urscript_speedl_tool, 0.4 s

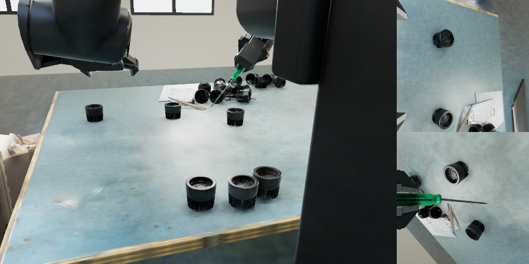R 131 153 995, -26 68 68, -84 -51 18, 17. L -240 178 947, -10 60 79, 99 0 13, 107. Camera 371, 0 34 94, 100 -1 0

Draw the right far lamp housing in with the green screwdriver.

speedl(in_tool([0.050, 0.007, -0.027, 0.00, -0.04, 1.20]), a=5) # right
rq_move(255) # right
speedl(in_tool([0.000, 0.000, 0.000, 0.00, 0.00, 0.00]), a=5) # left
rq_move(0) # left
